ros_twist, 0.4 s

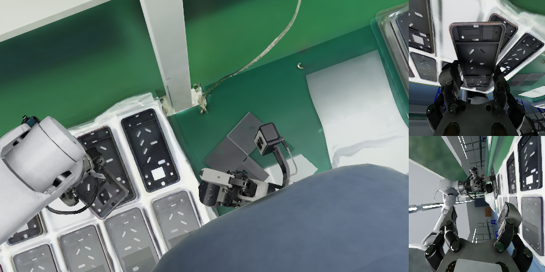R 272 -4 170, 62 79 -1, -11 8 -99, 97. L 367 192 98, -1 -1 -100, 39 -92 1, 71. Camera 188 24 1068, 17 -7 -98, -38 -93 0

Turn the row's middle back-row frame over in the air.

right_twist: {linear: {x: 0.002, y: 0.000, z: 0.001}, angular: {x: 0.89, y: 1.14, z: 0.01}}
right_gripper: {position: 0.096}
left_twist: {linear: {x: -0.016, y: -0.090, z: 0.073}, angular: {x: 0.00, y: 0.00, z: 0.52}}
left_gripper: {position: 0.030}
